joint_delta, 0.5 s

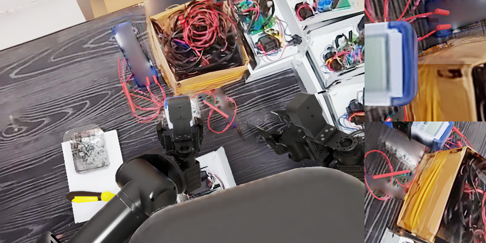R joints 9 -81 48 -137 -62 15 -29, 284 -205 175, 57 34 -75, 51 -86 0, 40. L joints -10 19 -62 -94 59 23 58, 366 -16 56, 63 -9 -77, -14 -99 0, 78. Camera 158 30 939, 23 -6 -97, -25 -97 0

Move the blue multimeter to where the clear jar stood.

R500500500500500500500502 L523538499391526527568502
